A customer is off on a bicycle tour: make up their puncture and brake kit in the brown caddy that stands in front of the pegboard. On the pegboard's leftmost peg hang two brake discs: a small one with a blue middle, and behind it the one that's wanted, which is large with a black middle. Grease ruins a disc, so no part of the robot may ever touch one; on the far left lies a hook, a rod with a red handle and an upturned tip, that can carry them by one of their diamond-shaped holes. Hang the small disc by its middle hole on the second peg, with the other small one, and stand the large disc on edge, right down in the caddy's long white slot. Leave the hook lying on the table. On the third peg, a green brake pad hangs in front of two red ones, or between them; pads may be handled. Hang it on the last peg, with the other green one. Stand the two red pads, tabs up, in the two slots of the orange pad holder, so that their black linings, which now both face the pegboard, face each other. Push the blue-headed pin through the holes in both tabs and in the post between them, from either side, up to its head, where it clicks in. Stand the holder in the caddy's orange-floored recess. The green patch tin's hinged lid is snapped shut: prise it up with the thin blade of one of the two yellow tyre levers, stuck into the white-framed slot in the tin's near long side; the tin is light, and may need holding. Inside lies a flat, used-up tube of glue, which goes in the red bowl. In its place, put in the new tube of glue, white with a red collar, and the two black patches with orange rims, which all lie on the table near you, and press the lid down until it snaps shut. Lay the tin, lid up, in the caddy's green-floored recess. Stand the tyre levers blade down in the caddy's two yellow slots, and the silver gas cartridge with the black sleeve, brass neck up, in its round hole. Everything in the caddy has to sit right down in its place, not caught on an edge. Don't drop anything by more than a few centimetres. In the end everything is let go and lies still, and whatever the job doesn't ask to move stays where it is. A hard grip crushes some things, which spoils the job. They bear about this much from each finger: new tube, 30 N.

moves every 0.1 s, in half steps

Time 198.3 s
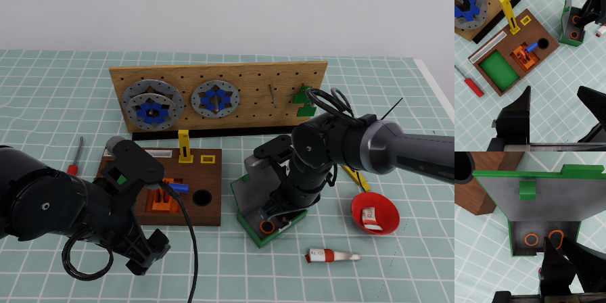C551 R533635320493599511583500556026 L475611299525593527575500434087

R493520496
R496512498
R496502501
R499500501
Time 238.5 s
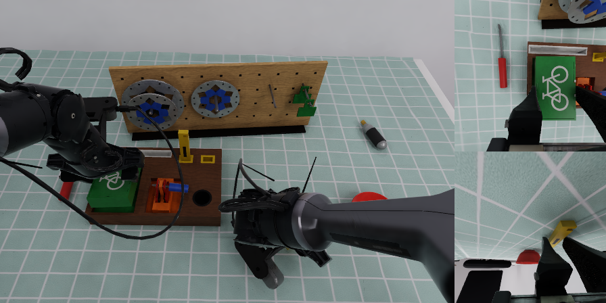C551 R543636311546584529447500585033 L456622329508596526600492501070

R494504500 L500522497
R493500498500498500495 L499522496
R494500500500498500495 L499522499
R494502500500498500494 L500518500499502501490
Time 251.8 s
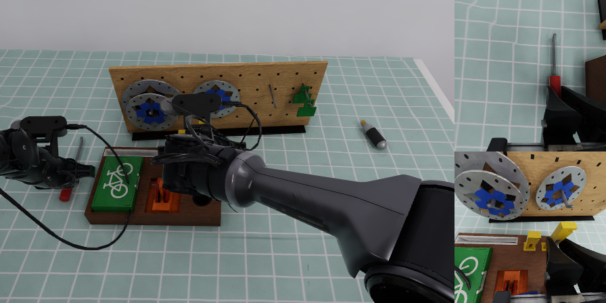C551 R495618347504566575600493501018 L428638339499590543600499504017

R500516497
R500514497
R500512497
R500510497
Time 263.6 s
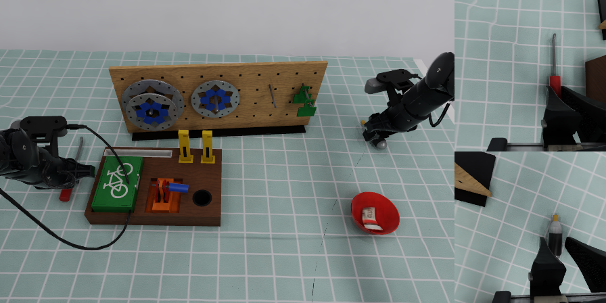C551 R589634370488593534595501532042 L428638339499590543600499504018

R494512517
R492512515
R492508512
R498504507503500500500
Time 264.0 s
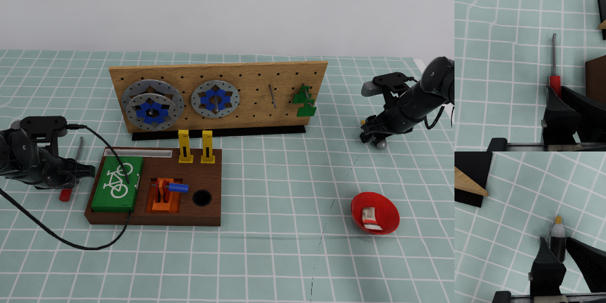C551 R589636371488593534595501532042 L428638339499590543600499504018

R504500502500502500500
R504498502500502500495
R504498502500502500495
hold
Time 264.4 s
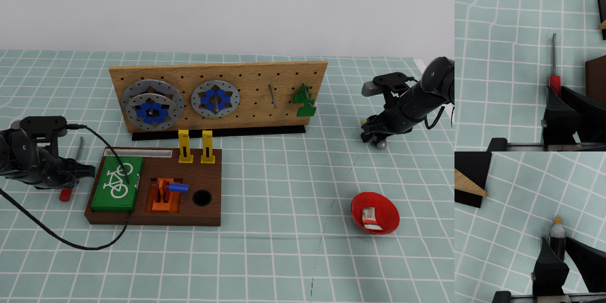C551 R589636371488593534595501532037 L428638339499590543600499504018

hold
hold
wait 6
R500500500500500500463
R500500500500500500463
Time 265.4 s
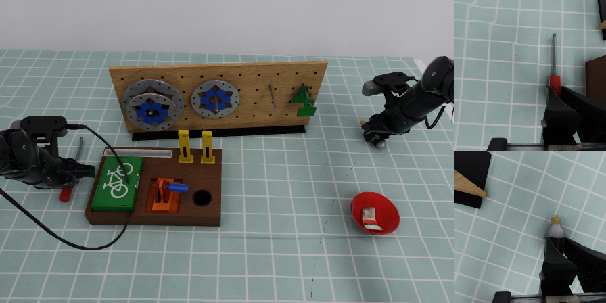C551 R589636372488593534595501531025 L428638339499590543600499504018

R500500500500500500477
R500502500500500500477
R500502500500500500477
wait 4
R495486491500496500490
R488474481497494500490
R480466461497488500490
R472460447499480499490
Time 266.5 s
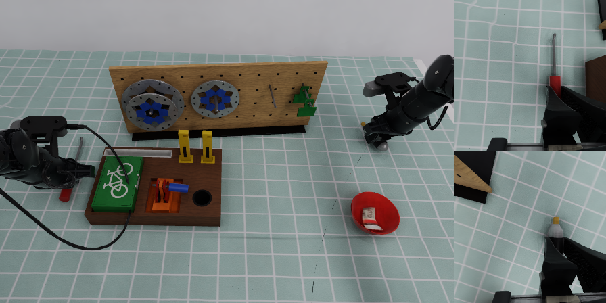C551 R588634368487594532594502534025 L428638339499590543600499504018

R463458434501474499490
R456460429503470500490
R454460428503470500490
R453462429506470500490
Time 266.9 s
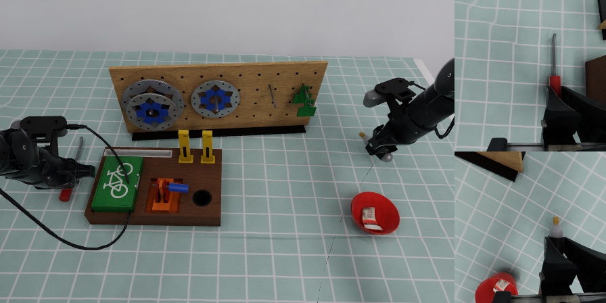C551 R583629355482595527588503547025 L428638339499590543600499504018

R452466430507470499490
R450470432508470500490
R449474430508468500490
R447478429508468500490
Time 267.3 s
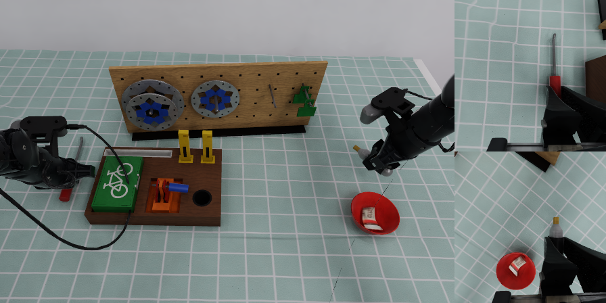C551 R576625342477594526579502561025 L428638339499590543600499504018

R446480430508468500490
R444484432508466500490
R444486432508466500490
R449488436508468500490
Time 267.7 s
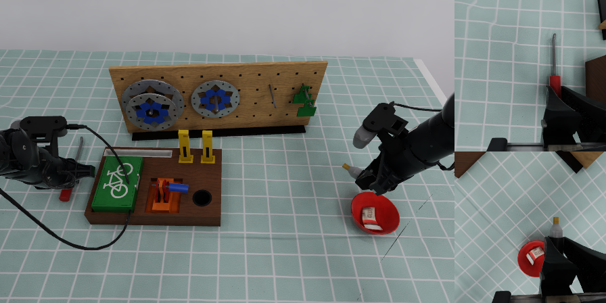C551 R569623330473593523567501574025 L428638339499590543600499504018

R447490434510466499490
R446492433510464499490
R451494442508468500490
R450498440508466500490
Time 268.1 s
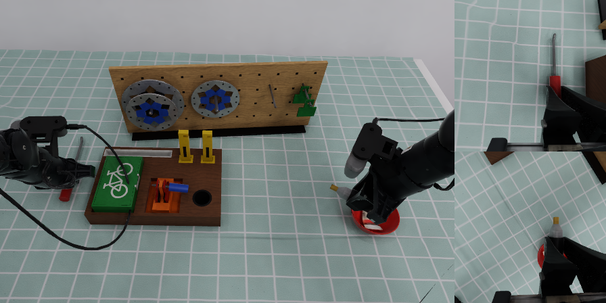C551 R561622319469593520552499586025 L428638339499590543600499504018

R450502437508464500490
R455502446508470500490
R457516448504468502490
R458530446500466500490
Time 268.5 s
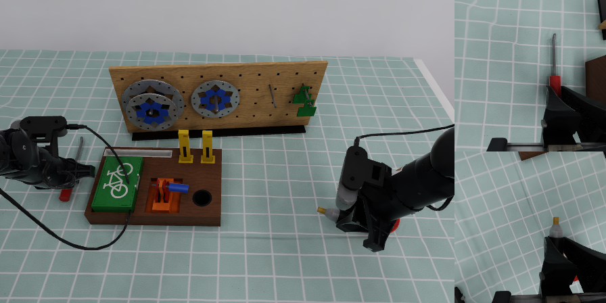C551 R555624310465592516536497593025 L428638339499590543600499504018

R469526461500472500490
R478536474497478500490
R485544484494482500490
R488546487493486498490
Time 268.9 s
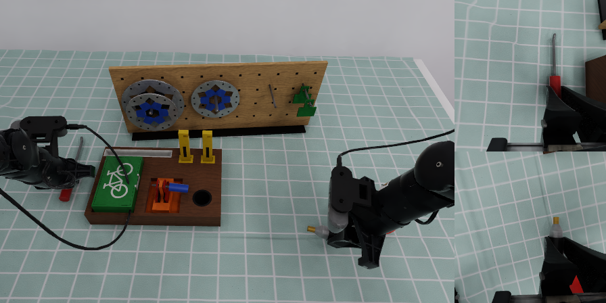C551 R552630305464593509523500597025 L428638339499590543600499504018

R490540490496490498490
R493536493497494500490
R496524496
R496520496
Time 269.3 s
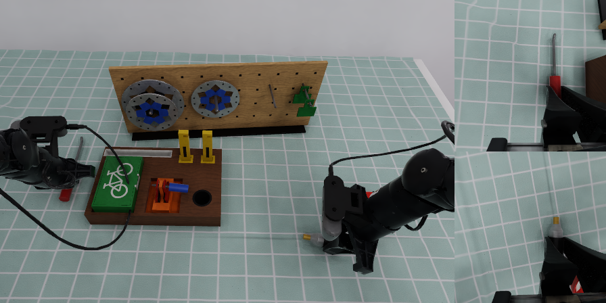C551 R551634305464593506520501598025 L428638339499590543600499504018

R496518496
R497514494
R497510494
R497506494
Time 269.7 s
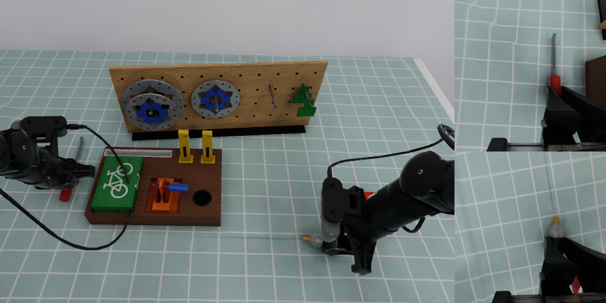C551 R551636305464593506520501598025 L428638339499590543600499504018

R497506494
R496504493500500500516
R496504493500500500516
R497504494500500500513
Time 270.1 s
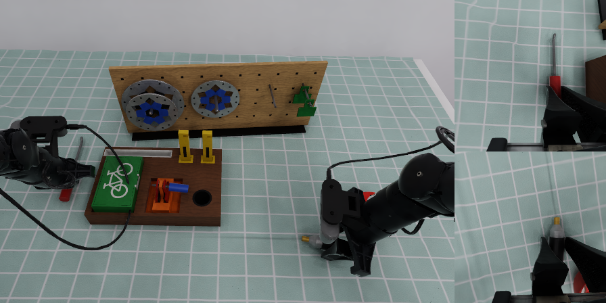C551 R551636305464593506520501598039 L428638339499590543600499504018

hold
hold
hold
hold
R499498499497498494500
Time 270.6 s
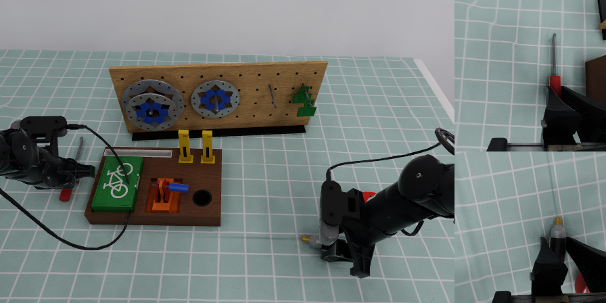C551 R551636304464593506521501598039 L428638339499590543600499504018

R497498497495498488500
R497496500494500479500
R499496501494500473500
R500496500491500467500
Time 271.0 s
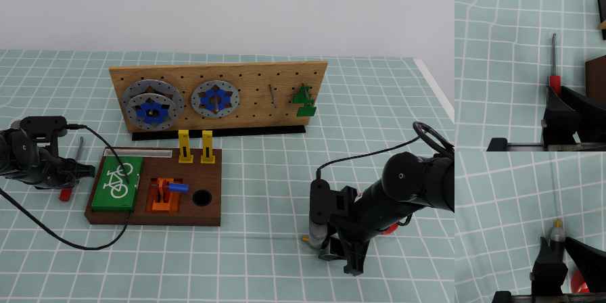C551 R549636304474596505520501598039 L428638339499590543600499504018

R501498499491500464500
R504496502492502459500
R504496502490502454500
R506494503490504452500
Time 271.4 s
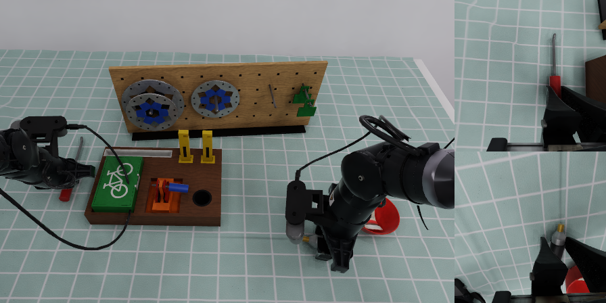C551 R548635304495600500519501598039 L428638339499590543600499504018

R507494502490504452500
R508492503493504454500
R510492505496504460500
R510492505498502474500
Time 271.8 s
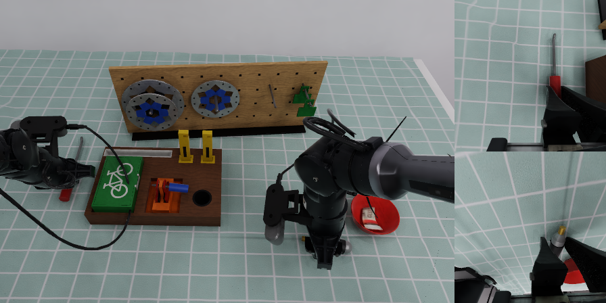C551 R547635304517598496520501598039 L428638339499590543600499504018

R510494505499502484500
R508496506500502492500
R508496506
R505496506
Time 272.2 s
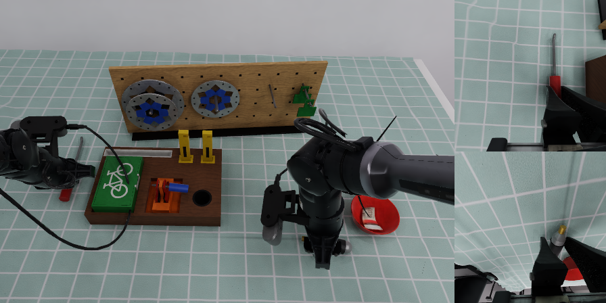C551 R548635304520598495520501598039 L428638339499590543600499504018

R505496506
R504496504
R504498502
hold
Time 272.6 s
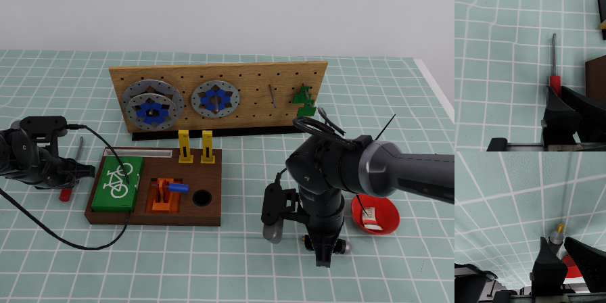C551 R548634305522597495520500598039 L428638339499590543600499504018

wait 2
R503506503501502501500
R504510507
R504510507503504503500
R508514506
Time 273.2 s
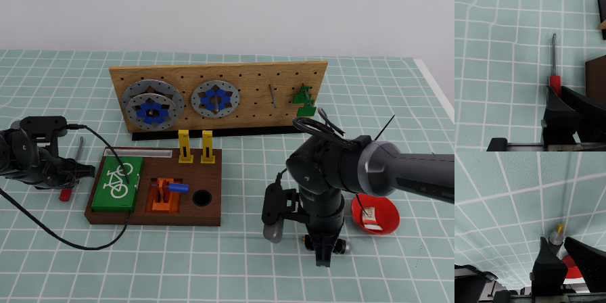C551 R549635305522597496521500598039 L428638339499590543600499504018

R510516502501502501500
R508514500
R503506500
R497500503
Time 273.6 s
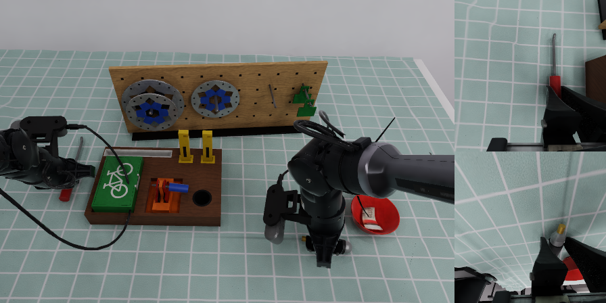C551 R549636305522597495522500598039 L428638339499590543600499504018

R497498503500500500494
R497500503500500500494
hold
hold
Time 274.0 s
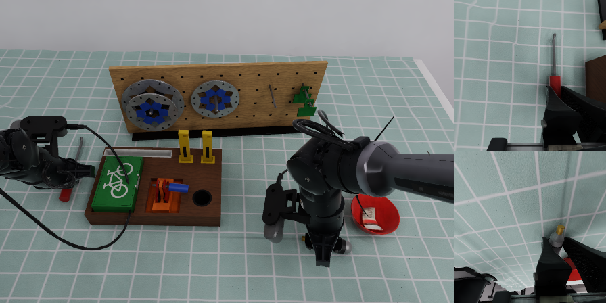C551 R549636306522597495522500598034 L428638339499590543600499504018

hold
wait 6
R500500500500500500467
R500500500500500500467
R500500500500500500477
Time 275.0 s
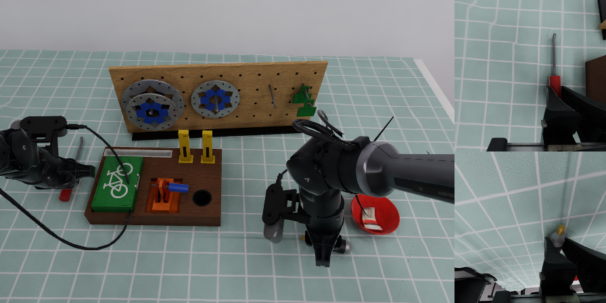C551 R549636306522597495522500598025 L428638339499590543600499504018

R500500500501500501477
R500500500501500501477
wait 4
R492482500503500506490
R485464498505502509490
R480464502511502512490
R479470506518502513490
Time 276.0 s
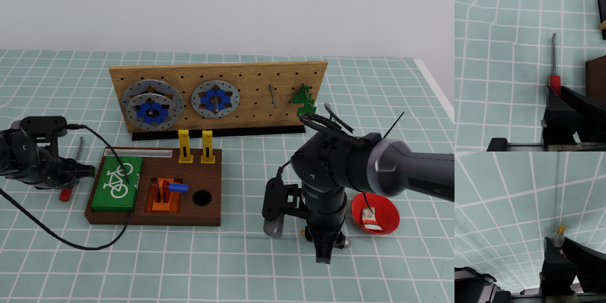C551 R548632306519598500522496598025 L428638339499590543600499504018

R466476510525504521490
R453478514532506528490
R441476522534506534490
R438474525534508537490
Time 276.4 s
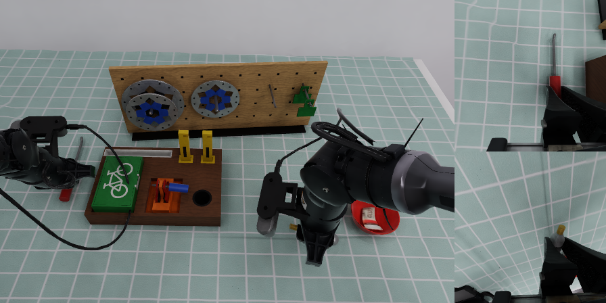C551 R541629308505599515526484595025 L428638339499590543600499504018

R437472526533508538490
R435470527531508539490
R435470527530508541490
R433468527528510542490
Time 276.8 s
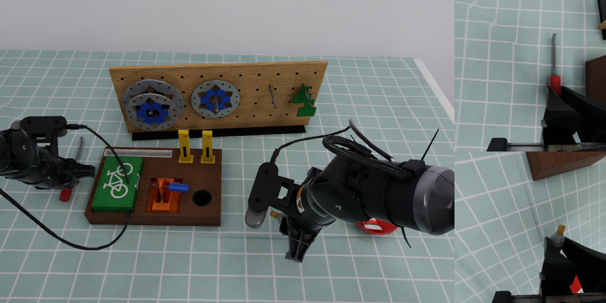C551 R531627311486594531535476590025 L428638339499590543600499504018

R430466527527510543490
R428464529525510545490
R428462529524508546490
R428460529521508549490
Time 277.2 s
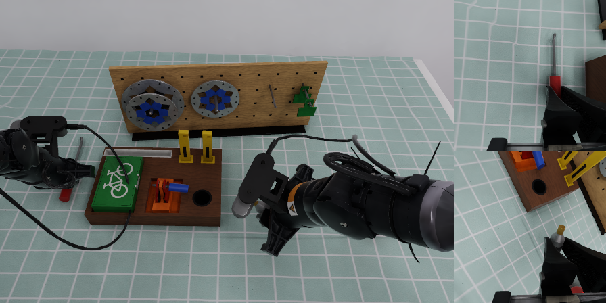C551 R521623315468584543546474585025 L428638339499590543600499504018

R425460528519508550490
R425458528517508550490
R424460527514510553490
R426464526511508553490
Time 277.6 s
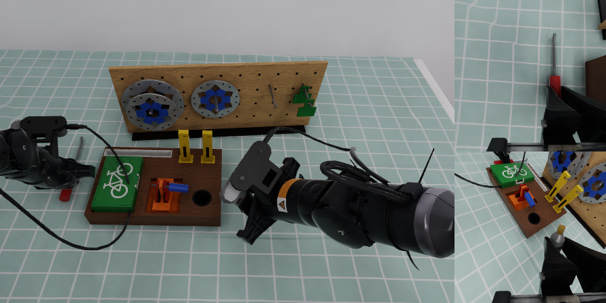C551 R510618319450569553557480580025 L428638339499590543600499504018

R426466526508506553490
R428466523505502550490
R447472517506500536490
R453472517505500531490
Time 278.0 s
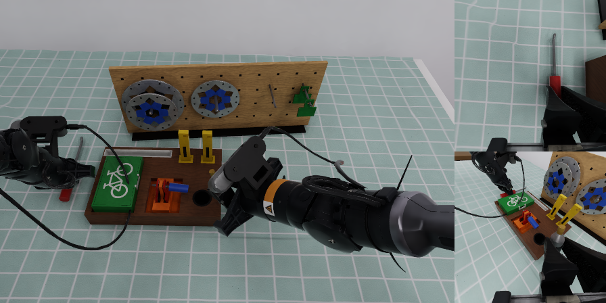C551 R501616322437555555562492578025 L428638339499590543600499504018

R456472517506500530490
R457470518505500531490
R464472514505500526490
R470480514505500523490
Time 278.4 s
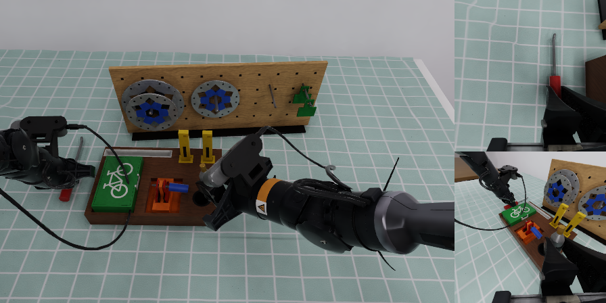C551 R496614323431546556563500577025 L428638339499590543600499504018

R474488513508500520490
R477490511506500519490
R484494509505502514490
R491500508504502510490
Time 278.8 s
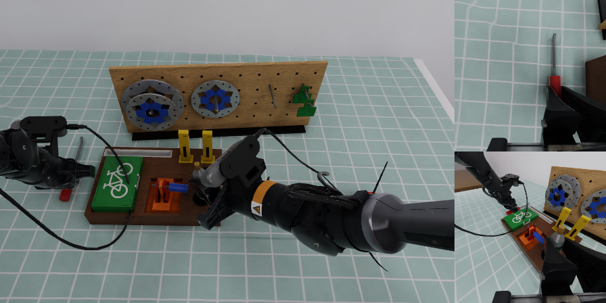C551 R493615324428540557563503577025 L428638339499590543600499504018

R496506504504502507490
R498506504504500504490
R498500504
R497494506
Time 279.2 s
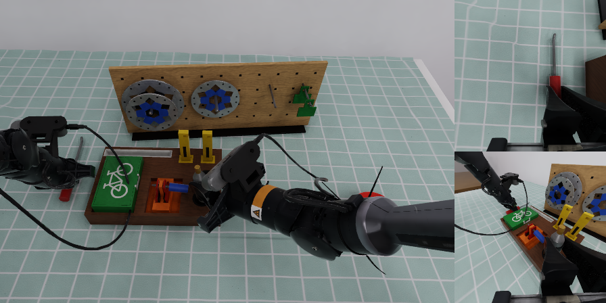C551 R493617324428540557563504577025 L428638339499590543600499504018

R497492506
R497492506
R497492506
R497494506
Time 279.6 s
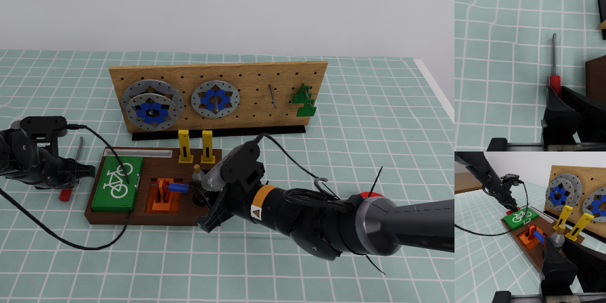C551 R493616324427539557563504578025 L428638339499590543600499504018

R498494504
R498496504
R498496504
R500496503
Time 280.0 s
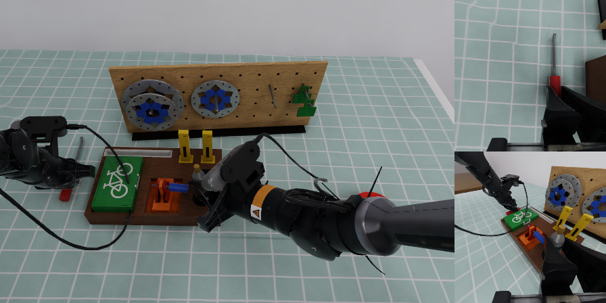C551 R493616324427538557563504578025 L428638339499590543600499504018

R500496503
R499496501
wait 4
R500504500
R500508500
R501514499
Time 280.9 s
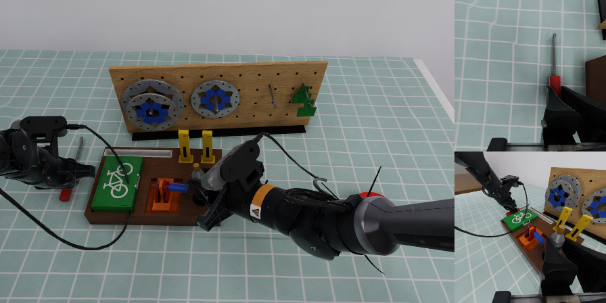C551 R493616324427538557563504577025 L428638339499590543600499504018

R500520497501500501490
R502522496
R503526494
R503526494500500500490
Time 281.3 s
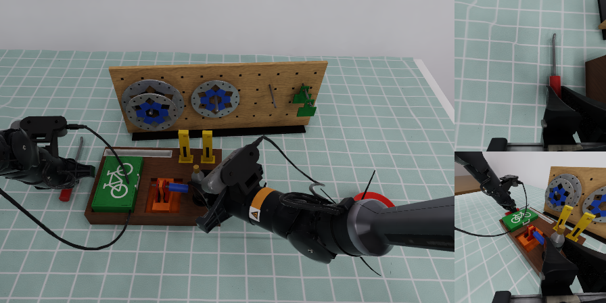C551 R492618325427536558563503577025 L428638339499590543600499504018

R503526494501500501490
R502524493
R502524493501500501490
R503524492503500503490
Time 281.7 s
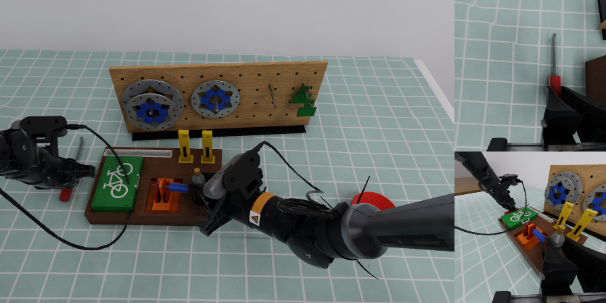C551 R493620325426533559564503577025 L428638339499590543600499504018

R503526492504498504490
R503530492504498504490
R505534490504500504490
R506534492
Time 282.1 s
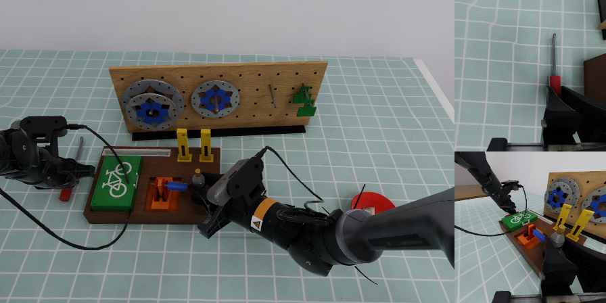C551 R492620325425525561563503577025 L428638339499590543600499504018

R507536490501500499490
R509540489500500497490
R508540488
R506540489495500494490
